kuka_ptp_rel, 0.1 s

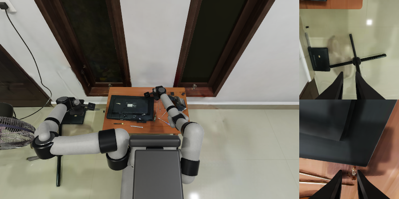R joints -28 -7 -19 -57 -77 8 -77, 583 -44 13, 9 2 -100, 97 23 9, 21. L joints -66 94 -73 -100 0 -5 -65, 322 463 224, 1 1 -100, -100 -1 -1, 17. Camera -192 20 1191, 54 0 -84, 1 -100 1

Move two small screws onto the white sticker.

R: PTP_REL {A1 -0.11, A2 -0.05, A3 0.08, A4 0.14, A5 -0.02, A6 -0.08, A7 -0.02}
R: GRIP(21.6)
L: GRIP(17.6)
